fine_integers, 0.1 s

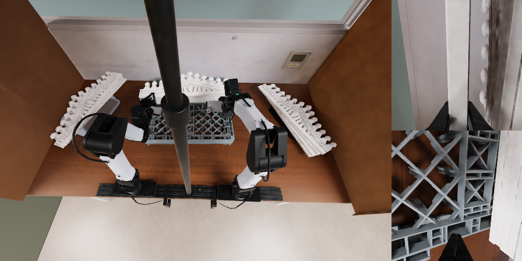R 397 -160 165, 48 16 -86, 86 8 50, 0. L 444 207 200, 100 -8 1, 1 -2 -100, 12. Camera -145 -47 863, 50 2 -86, 5 -100 0
39708,-15966,16549,18550,21026,6621,0,44355,20700,19993,-11792,12525,-12866,1238

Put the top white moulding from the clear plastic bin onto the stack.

39722,-15943,16546,18543,21047,6644,0,44297,21569,18226,-11875,12701,-12545,0
